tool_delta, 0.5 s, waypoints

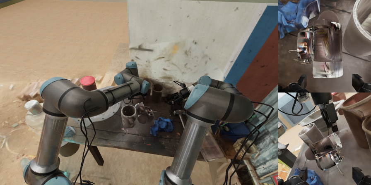R 222 793 686, -86 46 -21, 6 50 86, 88. L 0 822 714, 15 97 -21, -97 11 -22, 88. Camera 925, 1 71 70, 100 -1 0

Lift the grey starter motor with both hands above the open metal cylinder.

R500500500500500500499 L502499568500500500500
